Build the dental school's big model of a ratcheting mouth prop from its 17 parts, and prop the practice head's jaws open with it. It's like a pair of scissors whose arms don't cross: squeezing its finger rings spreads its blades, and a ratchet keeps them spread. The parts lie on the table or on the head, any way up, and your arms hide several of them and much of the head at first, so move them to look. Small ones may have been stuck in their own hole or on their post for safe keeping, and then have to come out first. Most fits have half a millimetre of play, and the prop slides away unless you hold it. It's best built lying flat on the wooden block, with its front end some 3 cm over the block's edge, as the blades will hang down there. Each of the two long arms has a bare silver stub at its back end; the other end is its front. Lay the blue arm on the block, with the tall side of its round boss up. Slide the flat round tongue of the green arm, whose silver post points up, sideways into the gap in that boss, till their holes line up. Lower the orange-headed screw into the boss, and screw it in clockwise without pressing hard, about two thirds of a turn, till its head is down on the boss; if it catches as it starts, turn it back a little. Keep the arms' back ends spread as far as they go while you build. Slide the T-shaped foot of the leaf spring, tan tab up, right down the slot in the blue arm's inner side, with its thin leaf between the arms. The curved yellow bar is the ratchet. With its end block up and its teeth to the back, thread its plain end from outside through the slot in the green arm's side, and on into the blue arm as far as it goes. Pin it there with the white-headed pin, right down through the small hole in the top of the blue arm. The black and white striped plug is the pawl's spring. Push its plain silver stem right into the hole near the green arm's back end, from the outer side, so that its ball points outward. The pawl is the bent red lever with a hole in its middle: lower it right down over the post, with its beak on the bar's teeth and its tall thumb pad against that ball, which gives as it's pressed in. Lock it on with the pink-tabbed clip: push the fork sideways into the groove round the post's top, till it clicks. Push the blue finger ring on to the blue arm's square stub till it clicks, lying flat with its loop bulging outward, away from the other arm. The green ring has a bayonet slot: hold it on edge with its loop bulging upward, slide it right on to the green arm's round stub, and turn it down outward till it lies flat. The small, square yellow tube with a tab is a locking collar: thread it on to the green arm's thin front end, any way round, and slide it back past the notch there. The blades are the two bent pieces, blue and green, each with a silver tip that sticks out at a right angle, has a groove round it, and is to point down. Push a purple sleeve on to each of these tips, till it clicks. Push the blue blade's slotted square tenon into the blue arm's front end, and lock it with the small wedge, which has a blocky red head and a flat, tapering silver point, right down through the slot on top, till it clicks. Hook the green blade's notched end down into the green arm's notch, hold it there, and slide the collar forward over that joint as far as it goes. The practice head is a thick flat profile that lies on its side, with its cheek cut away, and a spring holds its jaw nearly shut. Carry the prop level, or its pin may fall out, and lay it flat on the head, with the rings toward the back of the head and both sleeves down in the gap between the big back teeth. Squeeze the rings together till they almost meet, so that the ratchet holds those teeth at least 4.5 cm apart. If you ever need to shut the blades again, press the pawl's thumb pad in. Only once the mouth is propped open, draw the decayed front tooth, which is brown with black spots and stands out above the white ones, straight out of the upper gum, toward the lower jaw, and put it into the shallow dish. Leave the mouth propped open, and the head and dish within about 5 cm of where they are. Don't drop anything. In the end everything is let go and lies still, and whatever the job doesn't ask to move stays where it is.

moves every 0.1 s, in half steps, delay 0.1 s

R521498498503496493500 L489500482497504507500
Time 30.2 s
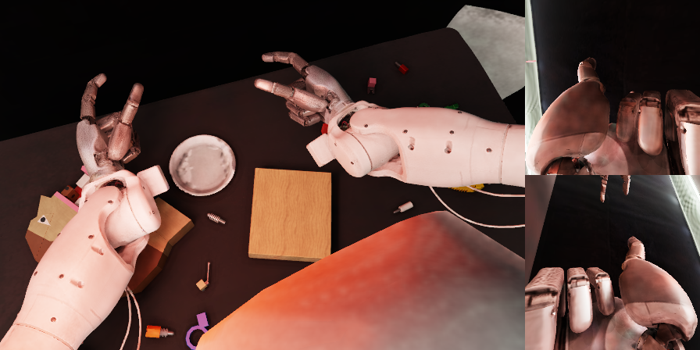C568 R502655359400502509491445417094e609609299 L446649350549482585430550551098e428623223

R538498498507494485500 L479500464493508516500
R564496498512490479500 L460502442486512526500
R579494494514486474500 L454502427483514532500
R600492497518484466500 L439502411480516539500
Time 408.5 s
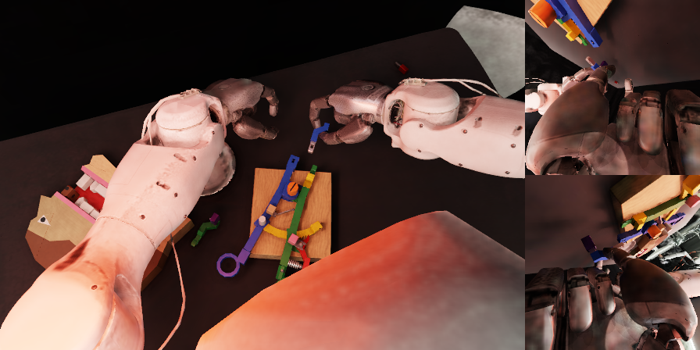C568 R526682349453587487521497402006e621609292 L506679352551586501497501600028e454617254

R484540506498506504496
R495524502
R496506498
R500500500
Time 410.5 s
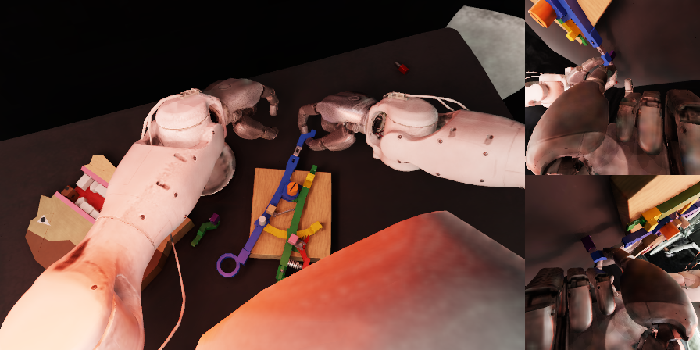C568 R523687347451586488519497402006e617613293 L506679352551586501497501600028e454617254

R499500493
R497502492
R498502495
hold
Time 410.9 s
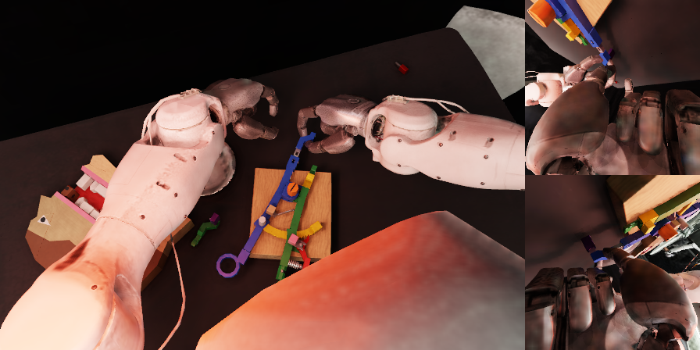C568 R522688346451586488519497402006e617613293 L506679352551586501497501600028e454617254

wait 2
R499500497
R498500495
R497500492
R497500492
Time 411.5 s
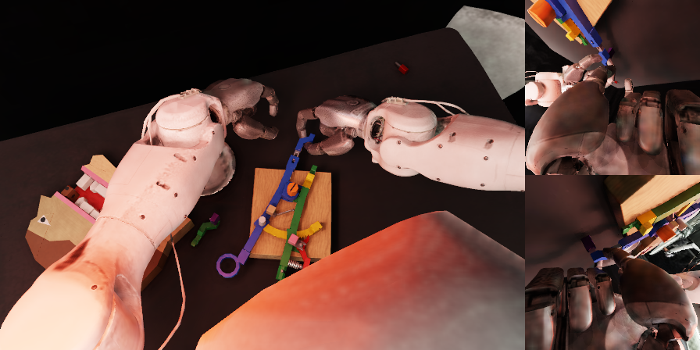C568 R522688344451586488519497402006e617613292 L506679352551586501497501600028e454617254

R499500493
R498500495
R496500494
R497500492
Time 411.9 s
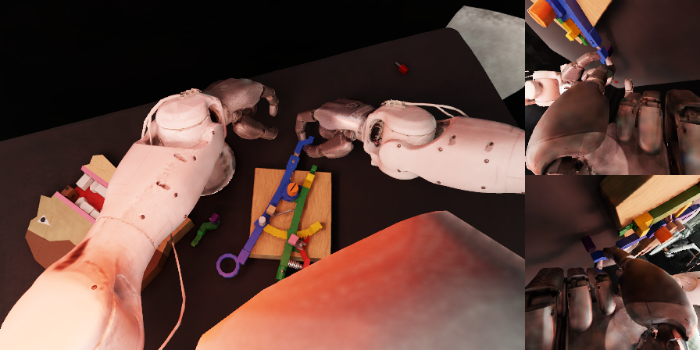C568 R521688343451586488519497402006e618613292 L506679352551586501497501600028e454617254

R498500495
R500500496
R498500495
R497500492
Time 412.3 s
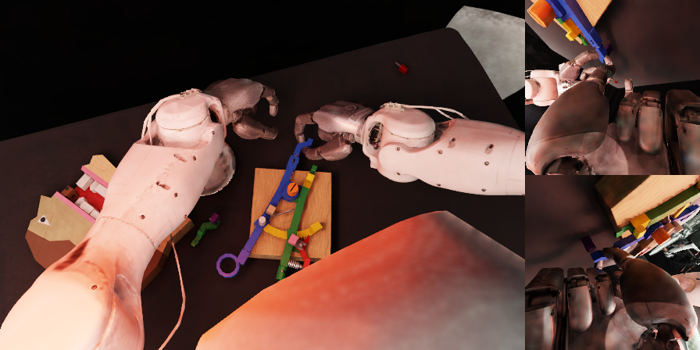C568 R521688342451586488519497402006e618613292 L506679352551586501497501600028e454617254

R497500492
R500500496
hold
hold
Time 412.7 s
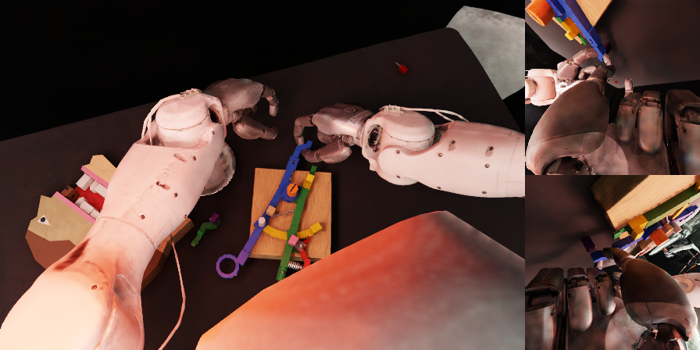C568 R521688341451586488519497402006e618613292 L506679352551586501497501600028e454617254

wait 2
R500500500501500498514
R500500500501500498513
R498500499500500500509
hold
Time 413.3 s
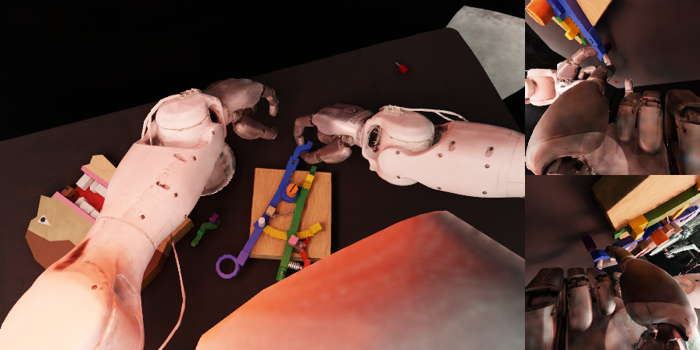C568 R521688341451587488518497402015e619613292 L506679352551586501497501600028e454617254

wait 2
R510486502
R520472505
R534466518502506501511
R542468523502512501511
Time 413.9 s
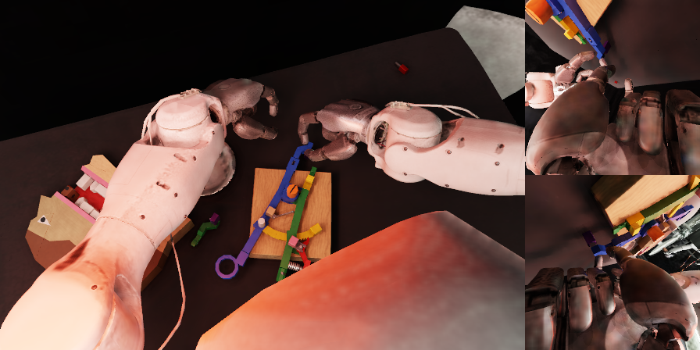C568 R525682343451586490516497401022e622610290 L506679352551586501497501600028e454617254

R557482544501524503506
R568496559502534505500
R581508572504540506500
R588514577505544504500
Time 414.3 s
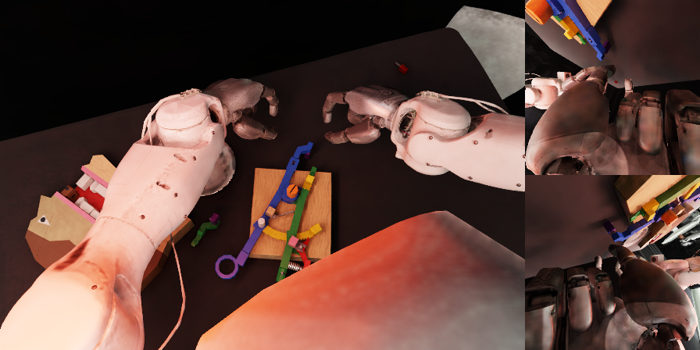C568 R538681354447584502495499400025e626608288 L506679352551586501497501600028e454617254

R590518578505546504500
R590518578504546506500
R590518578504546506500
R588518577504544506500
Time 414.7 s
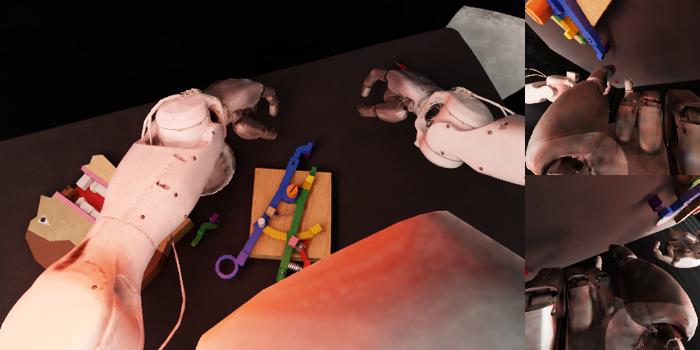C568 R557685371448582524461501408025e627611287 L506679352551586501497501600028e454617254

R586518576504544506500
R585516578504546506500
R574514569504540506500
R566514558504534506500e467530505
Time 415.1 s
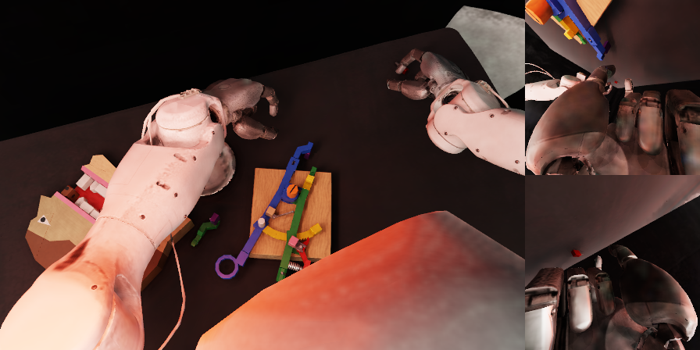C568 R575688388455579542433502426025e622615288 L506679352551586501497501600028e454617254

R550512545503526503500e472526505
R538510533501520503500
R519504517501512503500
R502500505
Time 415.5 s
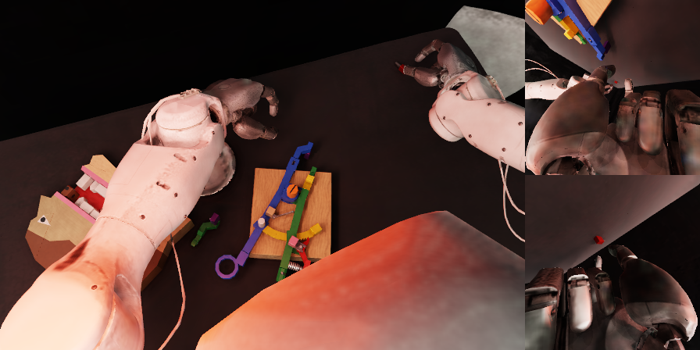C568 R583690395460577550423501436025e617619289 L506679352551586501497501600028e454617254

hold
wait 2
R497510503
R493522506501500498500
R489522506503498497500
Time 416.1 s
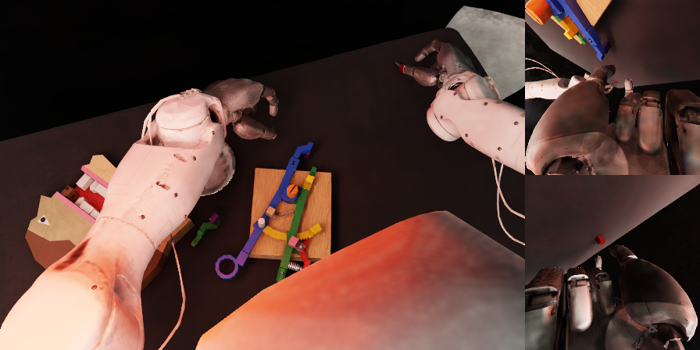C568 R583693396460577550422501437025e615621289 L506679352551586501497501600028e454617254

R489520504
R491520505
R493518506
R494512504
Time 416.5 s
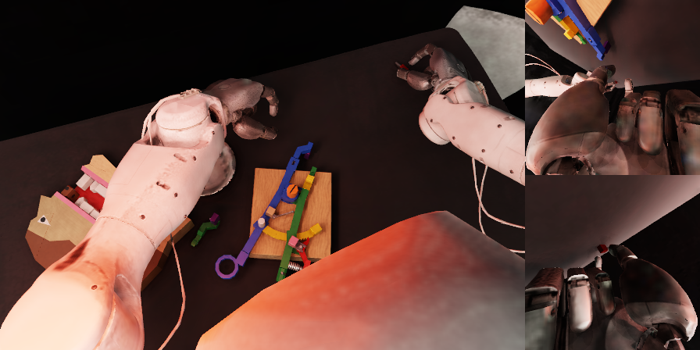C568 R581697397461577551423503436025e610623290 L506679352551586501497501600028e454617254

R495510502
R497510501
R497506501500500500474
R497502501500500500474
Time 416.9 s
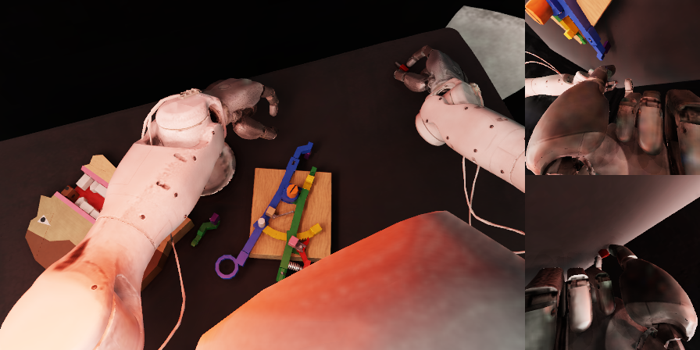C568 R581699397461577551423503437007e607625290 L506679352551586501497501600028e454617254

hold
hold
hold
R500488500
R500476500
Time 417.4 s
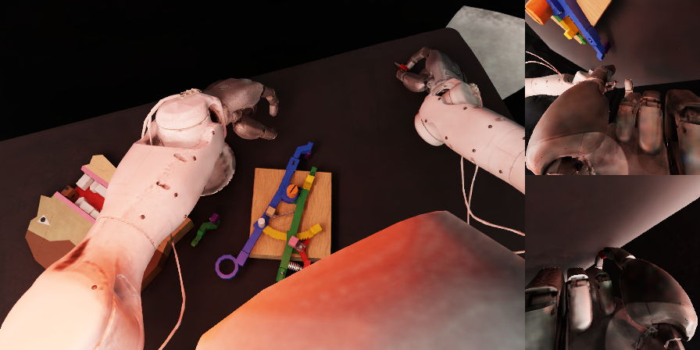C568 R580697397460577551423502436007e608624290 L506679352551586501497501600028e454617254

R504482500
R502482501
R502476501
R504472502
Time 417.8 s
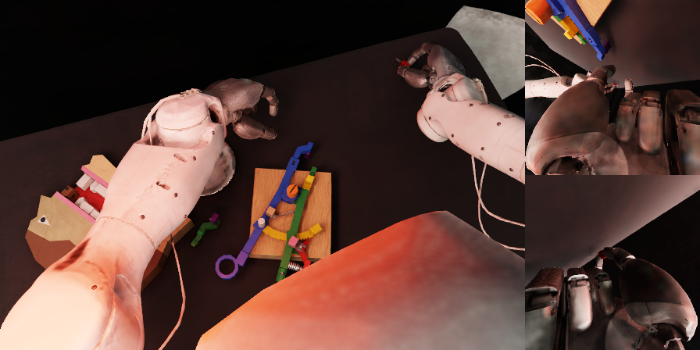C568 R580693397460577551423502436007e611622290 L506679352551586501497501600028e454617254

R504484500
R502496501
hold
hold
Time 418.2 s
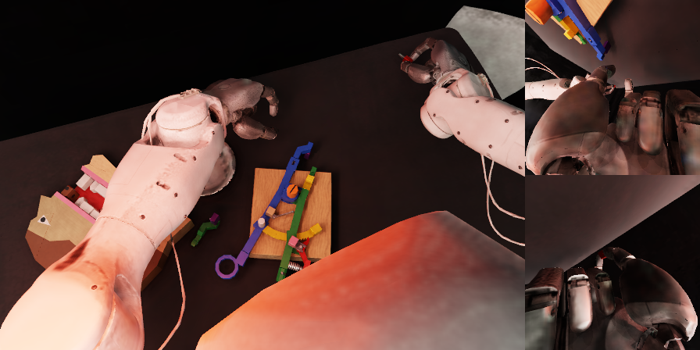C568 R581691398461577551423503436007e614620290 L506679352551586501497501600029e454617254

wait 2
R492496494501494492496 L497506501499492497500
R483494488502488486496 L493510501498484495500
R475490482502480477496 L489514500498476490500
R469488477503474469496 L487516501496470489500
R463484475506470463496 L480524500493462486500
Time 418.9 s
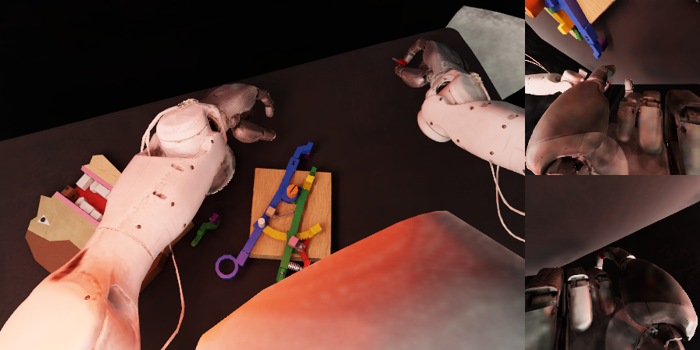C568 R574689393469583547438519424007e616616291 L504682352556582510476505597029e452621250

R459484470505468460496 L480524500492456483500
R457484469506466459496 L480526500492456483500
R457484469506466459496 L480526500494456484500
R456482471506466459496 L483524499493460486500
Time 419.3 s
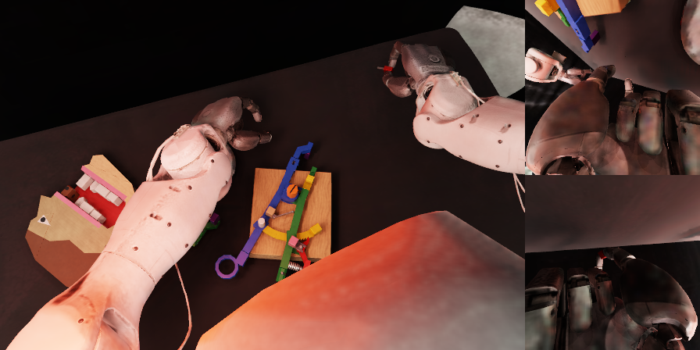C568 R565687386482588544464536414007e618611293 L500686353560577524450513585029e450627245

R456482471506466459496 L486520498495466487500
R457482469506466459496 L489514500496474489500
R457484469506466459496 L491512500496482494500
R456484471506466459496 L497506501499490497500
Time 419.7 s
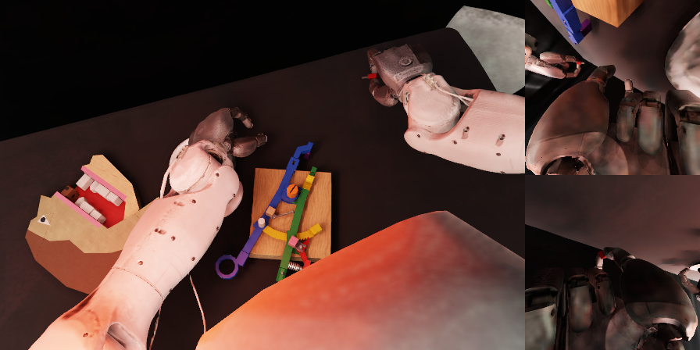C568 R556683380499589545501545411007e618607295 L498690353559573533435520573029e451631243

R454482470504466458496e497496503
R452482470504466458496e497498503 Le496492505
R454486466506466459496 Le495490506
R453484468506464459496
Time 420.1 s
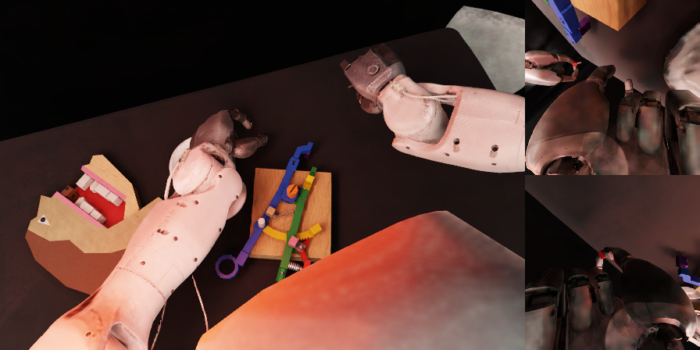C568 R547680373515585551538542418007e617604297 L498690353559573534434520572029e451631243

R452484470506466459496
R452482470506466459496
R450484469504464458496
R452484470506464459496
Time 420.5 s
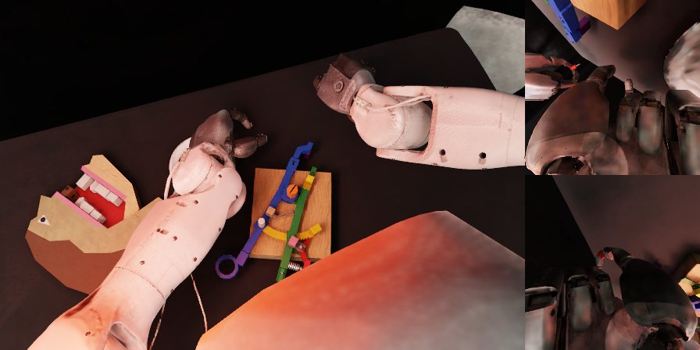C568 R537676366527576559570527434007e611599301 L498690352559573534434520572029e451630243

R452482470505466460496
R458484472504470462496e448448527
R460486473504472467496e442442526
R469486481503478473496
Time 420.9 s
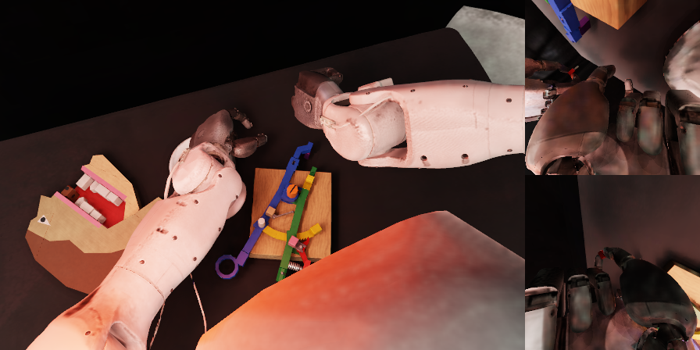C568 R528673360531566568588507453007e603592305 L498690352559573534434520572029e451630243

R477490487502482481496
R488496492501492492496
R496500498e488486503
R500500500e490486502
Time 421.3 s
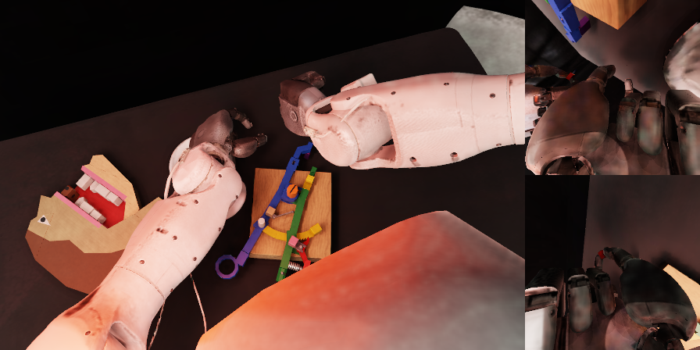C568 R526672358532562571591500460007e598587307 L498690352559573534434520572029e451630243

hold
hold
hold
hold
